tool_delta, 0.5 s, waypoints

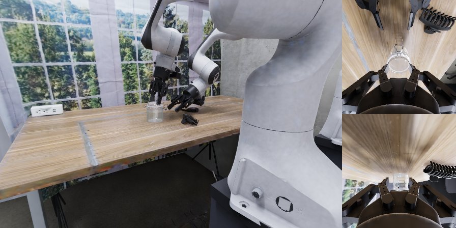R 14 201 904, -71 53 -46, 54 0 -84, 62. L -76 151 836, -25 95 -17, 54 -1 -84, 61. Camera 250, 0 25 97, 100 0 0

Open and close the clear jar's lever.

R500500500499500500501 L505492502501499499488
